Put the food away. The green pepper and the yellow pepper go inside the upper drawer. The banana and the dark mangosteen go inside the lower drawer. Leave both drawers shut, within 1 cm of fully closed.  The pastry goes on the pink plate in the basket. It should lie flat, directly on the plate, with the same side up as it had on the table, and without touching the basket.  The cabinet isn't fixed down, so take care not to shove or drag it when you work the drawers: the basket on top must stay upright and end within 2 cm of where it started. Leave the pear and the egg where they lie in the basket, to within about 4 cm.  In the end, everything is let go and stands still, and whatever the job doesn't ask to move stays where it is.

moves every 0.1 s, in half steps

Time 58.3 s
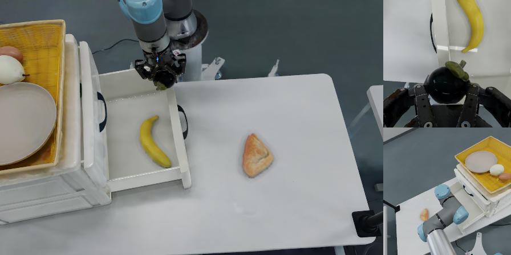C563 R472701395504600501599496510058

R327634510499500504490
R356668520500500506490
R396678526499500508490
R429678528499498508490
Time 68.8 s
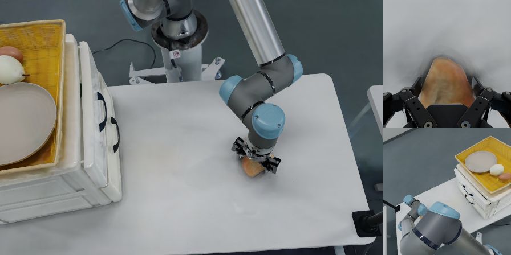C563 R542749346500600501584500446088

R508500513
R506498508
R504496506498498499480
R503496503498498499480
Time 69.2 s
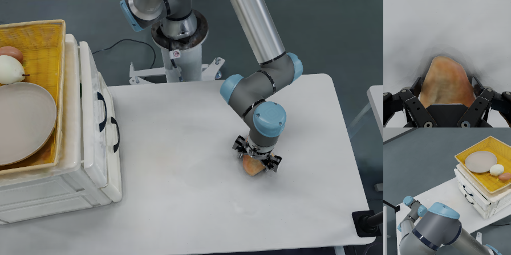C563 R543749348500600501584500446088

R501496503498498499480
R502496501
R499488502500500500485
R499476502500500500485
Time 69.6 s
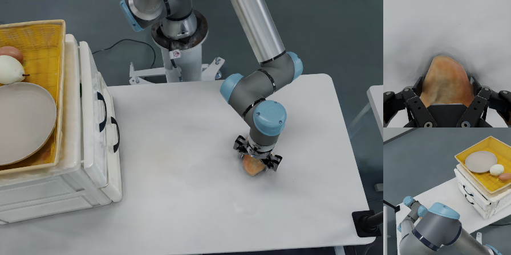C563 R543748348500600500584500446083

R499454502500500500460
R500432500500500500460
R503426499500500500460
R503430499
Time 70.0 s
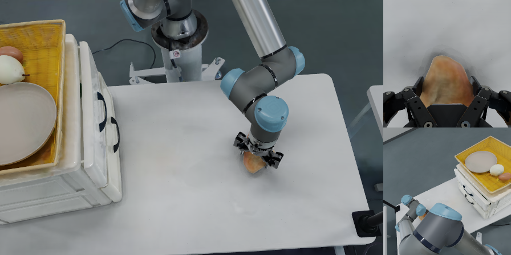C563 R543742348500600501584500446083

R503448499
R501464498
R501478498
R501486498
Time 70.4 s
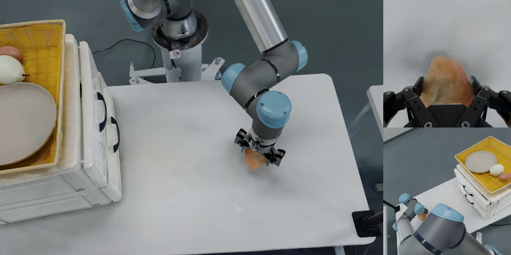C563 R543738348500600501584501446083

R501492498
R501494498
R501494498
hold
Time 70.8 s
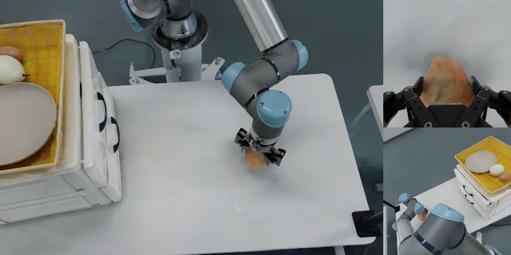C563 R543737348500600501584500446083

hold
hold
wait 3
R487478500
R475456498
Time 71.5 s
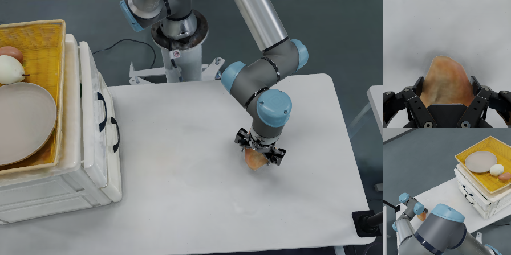C563 R543736348500600500584500446083

R441416494
R410382490499500497490
R379356488
R359342485
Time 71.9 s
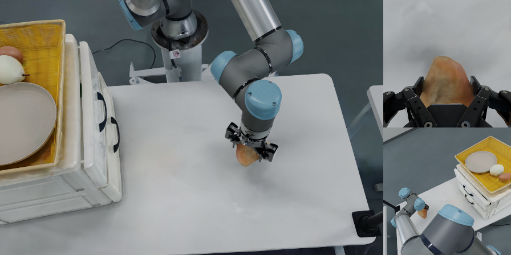C563 R533723347501600500584500446083

R345334485
R336332484501498498490
R330330484
R327330485
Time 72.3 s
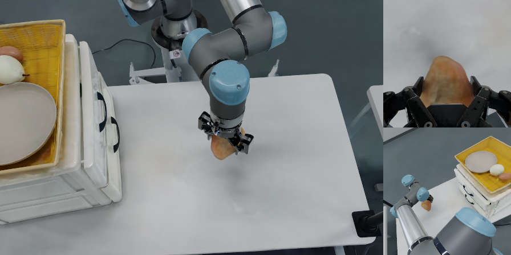C563 R514703344501600500585499447083

R326332484
R323334486
R321336485501498498490
R319338484
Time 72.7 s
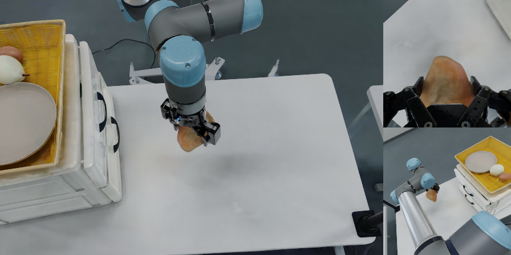C563 R493683342502600500585499447083

R317342486
R315344485
R310352485501498498490
R307360484
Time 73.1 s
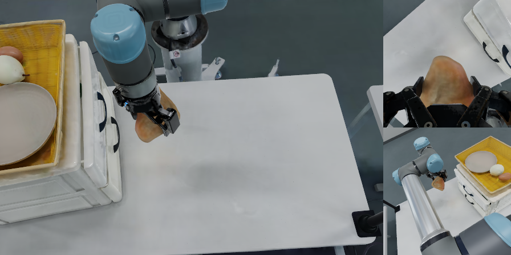C563 R471664340502600500585498448083

R300370484
R295378482
R286396481
R280410481
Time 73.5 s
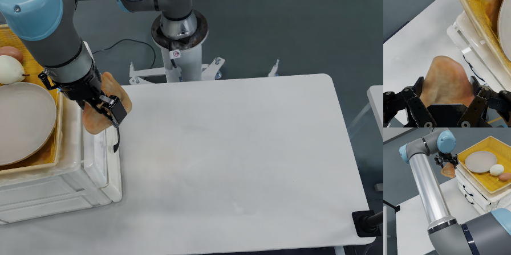C563 R446648337503600500585498448083

R271442483
R267470483
R271516484502502501490
R274554486501504503490
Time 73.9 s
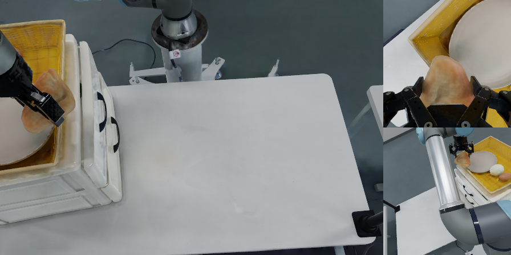C563 R419643335503600500585498448083

R303588487
R333610489501504504490
R382610491
R424606495
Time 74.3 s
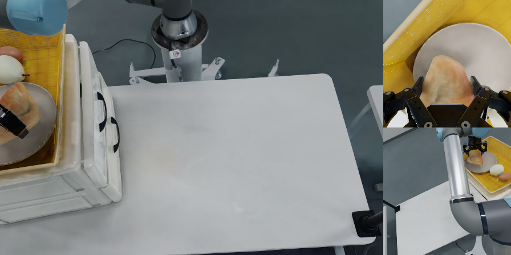C563 R398654334501600500584499446083

R456586498
R477564499
R489538501499500502514
R496522501499500502505
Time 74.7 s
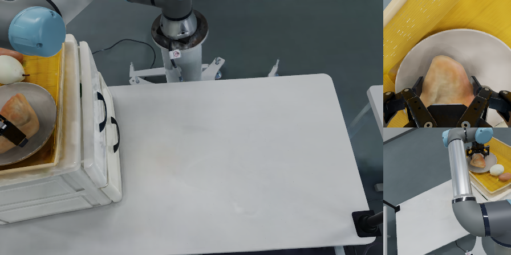C563 R394663333501600501584500446083

R497512501499500502505
R499508502500500500505
R500504500500500500505
hold
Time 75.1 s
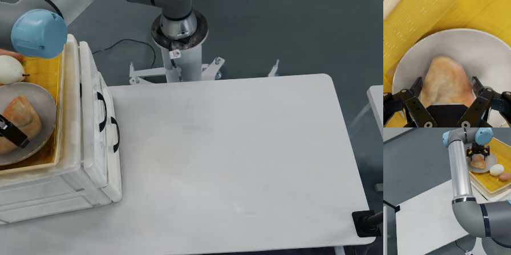C563 R394664333500600501584500446088

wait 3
R494482492
R490464486
R489452483496500501500
R490448486492500504500
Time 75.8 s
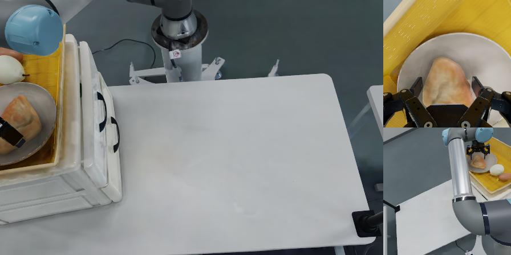C563 R393660332500600500584500446088

R497446497485500507500
R504444506476500513500
R505442510476500513500
R509440511479500512500
